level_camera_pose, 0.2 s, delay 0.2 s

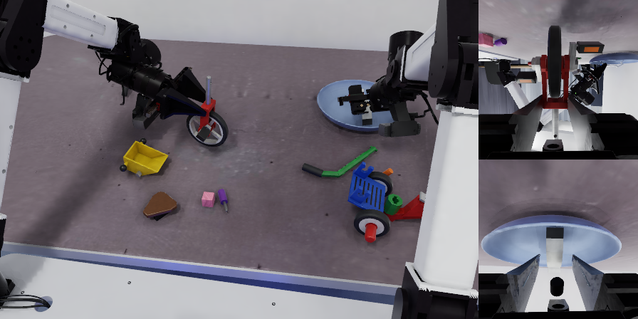R 272 506 756, -10 72 69, -99 0 -15, 46. L -70 438 652, 90 26 -34, 35 0 93, 35. Camera 550, -1 66 75, 100 1 0
R568627439490572569401500485046 L482610413590526466535500593035

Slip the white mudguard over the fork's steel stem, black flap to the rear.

R568627439490572569401500485008 L482610413590526466535500593020
